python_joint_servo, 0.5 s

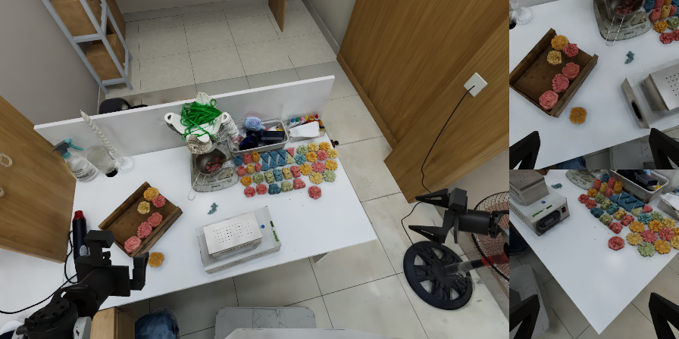R joints 31 -47 -14 102 -18 -4 60, 396 -385 291, 39 73 -57, 88 -47 1, 89. L joints -51 11 23 -140 14 50 14, 273 354 334, 66 -3 -75, -5 -100 0, 89. Torso joints -63. Base. Head 0 60. Camera 160 59 942, 50 0 -87, 0 -100 0
right.servo_j([0.544, -0.822, -0.249, 1.787, -0.318, -0.074, 1.046])
right.gripper.move(0.089)
left.servo_j([-0.891, 0.193, 0.404, -2.437, 0.245, 0.872, 0.239])
left.gripper.move(0.089)
torso.move(-0.063)
base.move(0.000, 0.000, 0.000)
head.move(0.000, 1.053)

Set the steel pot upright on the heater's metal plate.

base.move(0.025, 0.003, -0.011)
